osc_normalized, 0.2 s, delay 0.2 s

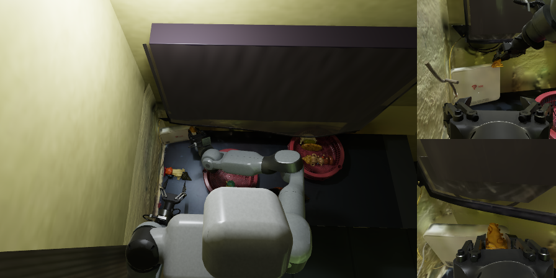R 589 143 195, 73 40 -56, 39 -91 -13, 37. L 298 208 204, 95 -16 -26, -16 -99 -1, 89. Camera 18 21 1540, 36 2 -93, 3 -100 -1

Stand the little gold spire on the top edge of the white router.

[0.038, 0.045, 0.016, -0.008, -0.004, 0.024, 1.00, 0.000, 0.000, 0.000, 0.000, 0.000, 0.000, -1.00]
